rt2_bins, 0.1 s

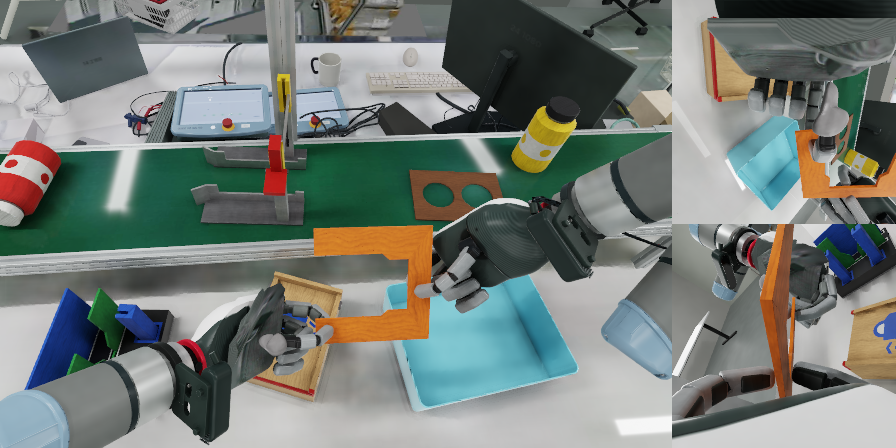R 412 -138 318, -43 86 -28, 66 9 -74, 12, tips -26 105 203, -23 134 206, -33 93 138, -54 91 136, -77 93 132. L 368 -17 276, -3 -100 6, 70 -6 -72, 3, tips 4 119 189, 7 138 191, 21 107 130, 41 110 127, 63 116 119. Camera 182 11 825, 56 -6 -83, -4 -100 5

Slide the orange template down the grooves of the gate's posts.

0 128 128 128 128 129 128 255 128 128 128 128 128 128 128 128 128 128 128 128 128 128 128 128 128 128 128 128 128 255 128 128 128 128 128 128 128 128 128 128 128 128 128 128 128
